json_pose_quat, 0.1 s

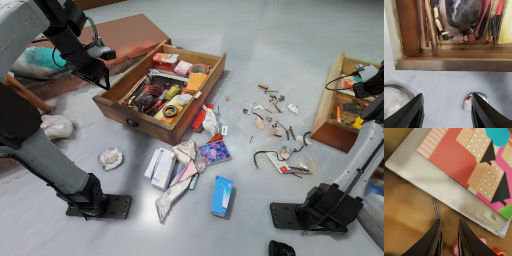R 502 -717 52, 44 -34 -83, 3 -92 39, 20. L 341 348 228, 20 1 -98, -39 -91 -9, 52. Camera -86 -7 557, 60 7 -80, 6 -100 -4
{"right": {"position": [0.502, -0.717, 0.052], "rotation": [0.191, 0.956, 0.057, 0.217], "gripper": 0.020}, "left": {"position": [0.341, 0.348, 0.228], "rotation": [0.027, -0.974, 0.204, -0.095], "gripper": 0.052}}

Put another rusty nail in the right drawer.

{"right": {"position": [0.497, -0.703, 0.093], "rotation": [0.189, 0.956, 0.066, 0.216], "gripper": 0.021}}
